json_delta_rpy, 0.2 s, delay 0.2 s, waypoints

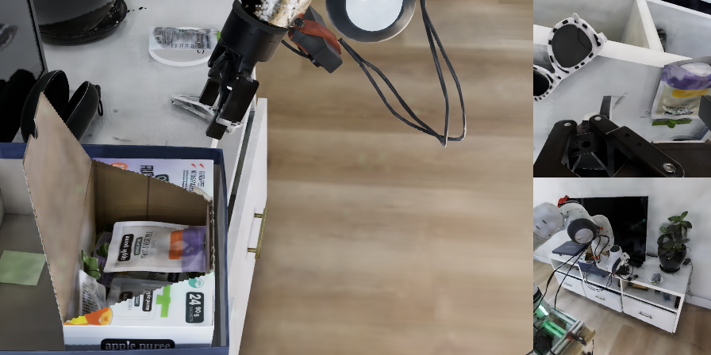R 634 -135 61, 41 19 -89, -30 95 6, 81. Camera 432 829 747, 10 -77 -63, -99 -13 0

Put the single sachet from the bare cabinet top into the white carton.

{"arm": {"position": {"x": 12.0, "y": 54.6, "z": -15.5}, "rotation": {"roll": 1.8, "pitch": -1.0, "yaw": 1.3}, "grip": 0.94}}
